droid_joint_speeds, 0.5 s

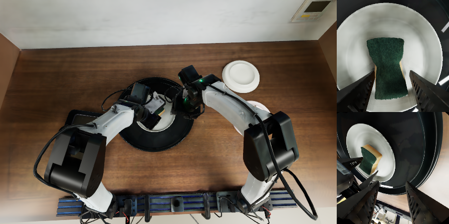R joints 26 113 83 -53 -18 34, 338 -23 78, -3 34 -94, -13 -93 -33, 58. L joints -20 106 59 -25 10 25, 348 92 24, 22 -28 -94, -70 -71 5, 70. Camera 69 27 791, 37 -1 -93, -4 -100 0

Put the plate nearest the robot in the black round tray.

[-0.12, -0.17, 0.01, -0.23, -0.02, -0.13, 0.10, 0.13, -0.38, 0.06, -0.45, 0.04, 0.11, 0.14]
